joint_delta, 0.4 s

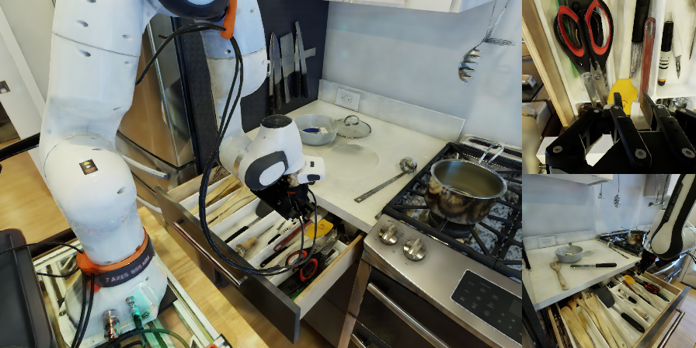R joints -3 23 -6 -151 -3 190 -2, 466 -84 0, 27 -7 -96, 8 100 -6, 29. Camera -50 -505 637, 52 62 -59, 75 -66 -2

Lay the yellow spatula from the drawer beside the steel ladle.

R499509501507502503502501
